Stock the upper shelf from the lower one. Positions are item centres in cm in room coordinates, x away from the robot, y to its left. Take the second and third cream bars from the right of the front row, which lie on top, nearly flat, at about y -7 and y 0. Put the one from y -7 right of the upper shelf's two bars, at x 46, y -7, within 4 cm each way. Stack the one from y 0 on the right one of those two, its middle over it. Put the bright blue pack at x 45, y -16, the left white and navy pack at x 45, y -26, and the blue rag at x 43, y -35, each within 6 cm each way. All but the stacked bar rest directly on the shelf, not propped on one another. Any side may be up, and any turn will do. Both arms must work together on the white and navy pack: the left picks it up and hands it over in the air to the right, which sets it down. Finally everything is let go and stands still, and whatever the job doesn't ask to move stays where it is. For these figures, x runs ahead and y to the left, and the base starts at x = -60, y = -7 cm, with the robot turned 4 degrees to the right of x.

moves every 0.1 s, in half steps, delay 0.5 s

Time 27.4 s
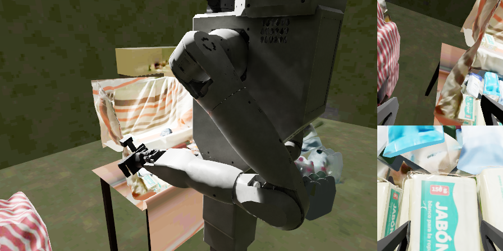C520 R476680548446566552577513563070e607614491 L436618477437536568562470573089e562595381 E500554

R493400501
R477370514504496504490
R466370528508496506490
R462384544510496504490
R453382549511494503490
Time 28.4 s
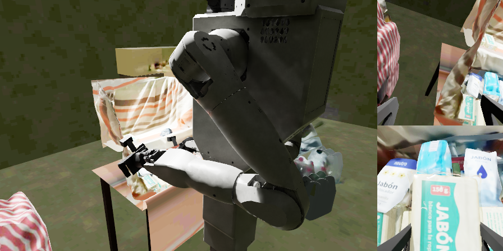C520 R471655552445565553575510566064e605615493 L436618477437536568562470573089e562595381 E500554

R500498494
R499494499
R499492499
R499492499
R497492500
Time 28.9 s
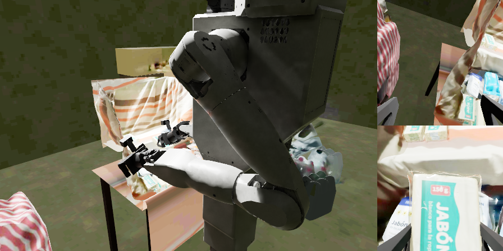C520 R463637561442560555573507568064e597616498 L436618477437536568562470573089e562595381 E500554

R497492500
R500492500
R500494500
R500496500
hold
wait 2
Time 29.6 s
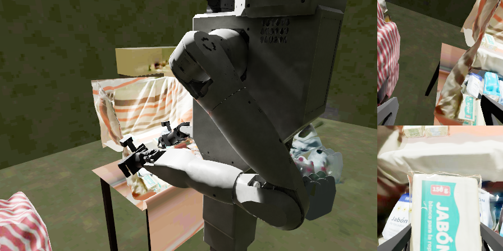C520 R463638560442561555572507569064e597616498 L436618477437536568562470573089e562595381 E500554

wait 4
R477492520497500497490
R455488539496498496490
R438474553494498497490
R455470542
R457474539499500499490
R452484539496498496490
R443490545493498493490
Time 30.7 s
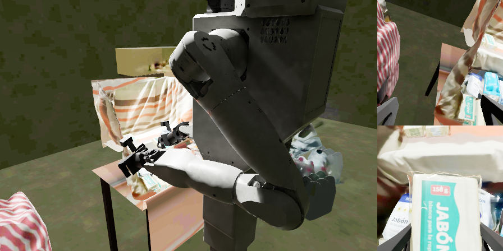C520 R461639561443562553572506569064e595616498 L436618477437536568562470573089e562595381 E500554

R456480535
R455470539499500499490
R450480541494498494490e443482551
R443488548493498490490e433476561
R460478545
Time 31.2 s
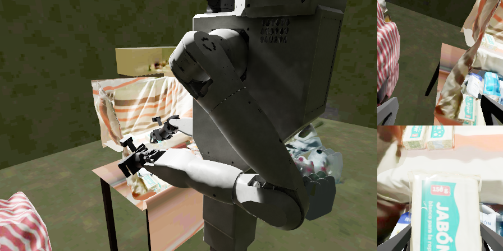C520 R450637571445567550571506570064e580616506 L436618477437536568562470573089e562595381 E500554

R460472545500502497490
R455482545496500493490
R445492546493500490490e432464553
R456480535e456470549
R455468545500500497490
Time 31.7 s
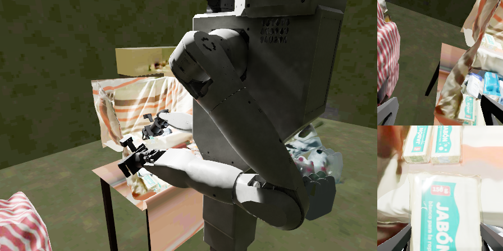C520 R438634580447571546571506571064e566613515 L436618477437536568562470573089e562595381 E500554

R453480549497500492490
R447490555493500487490
R457480534494498494490e455460545
R450472532497498497490e456454549
R450484546499500493490
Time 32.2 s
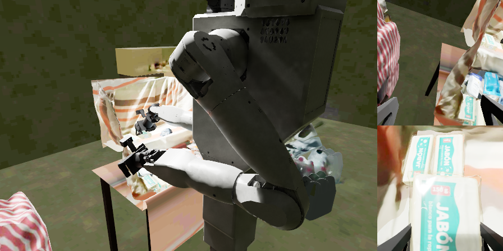C520 R427632589451575544571505570064e553608525 L436618477437536568562470573089e562595381 E500554

R453494563496502490490
R452502556496500493490
R453512544e449436545
R460514528500500497490e459446538
R477520523
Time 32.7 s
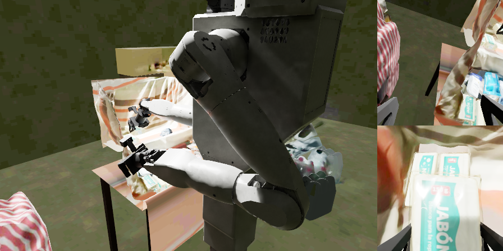C520 R416631597456580540570503571064e540599535 L436618477437536568562470573089e562595381 E500554

R490516527
R493516518
R494514511
R491508508
R487502504e490478516
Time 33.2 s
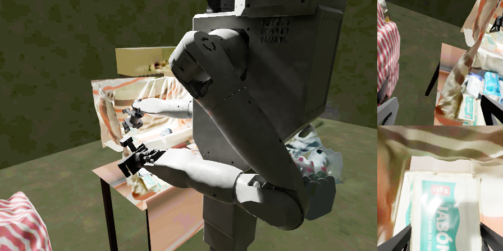C520 R407638607460584538570501571064e528587543 L436618477437536568562470573089e562595381 E500554

R490494504e494480517
R497492511
R500496514
R503504511
R503504506
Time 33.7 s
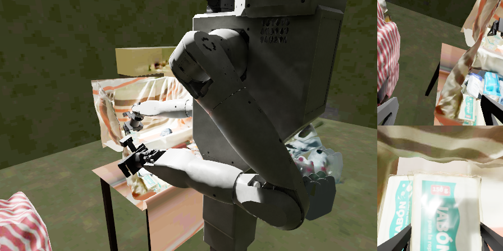C520 R406644611462584539571500571064e525584545 L436618477437536568561470573089e562595381 E500554

R501500504500500500515
R499494504500500500515
R500494503500500500514
R501494504
R503498503
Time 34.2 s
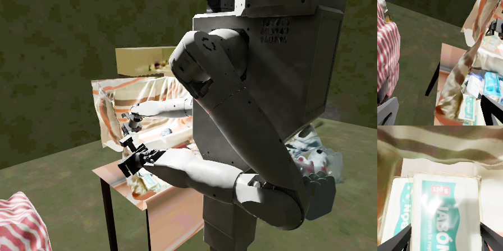C520 R405645610461584538571501571064e524582546 L436618477437536568561470573089e562595381 E500554

hold
hold
hold
hold
hold
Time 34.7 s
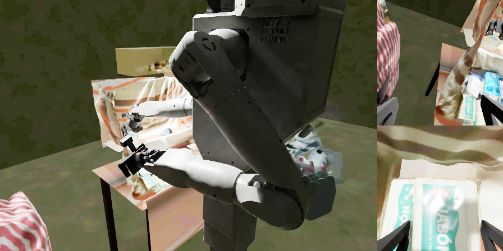C520 R404645611460583539571501571077e525582546 L436618477437536568561470573089e562595381 E500554

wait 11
R514456489
R527414476
R542418492499484499500
R564460510497470491500
R558494527500482492500e565482568
R562506543500484492500e566464578
R560502544499472490500
R563488553500466492500
R567478568504468490500
R570482571504468490496e559408591
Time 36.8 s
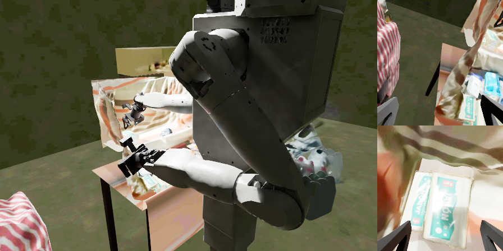C520 R410630607457584532560501580077e535584553 L436618477437536568561470573089e562595381 E500554

R566482567503468492500
R562478565503466492500
R562480563503466492500
R559482560501468493500e524418547
R558486553500468492500e517424540
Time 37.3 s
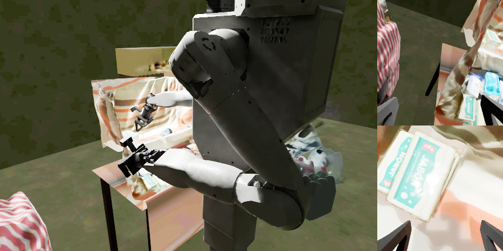C520 R425635613458589516535499594076e550573572 L436618477437536568561470573089e562595381 E500554

R559482554500464492500
R553478557501466493500
R531480543503482497500
R527488533503484497500
R530496521500478494500
